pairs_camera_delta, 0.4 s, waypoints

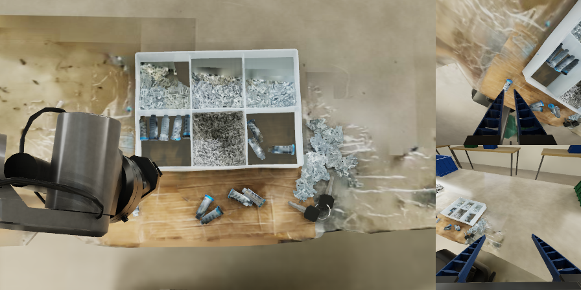R 412 56 653, -30 -65 70, 93 -37 6, 101. L -129 80 847, 0 15 99, 81 -58 8, 20. Camera 893, 0 -15 -99

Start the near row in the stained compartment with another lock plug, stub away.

L: position x=-1 y=+8 z=+8 rotation rx=-0.3 ry=+2.8 rz=+18.0 grip=+1
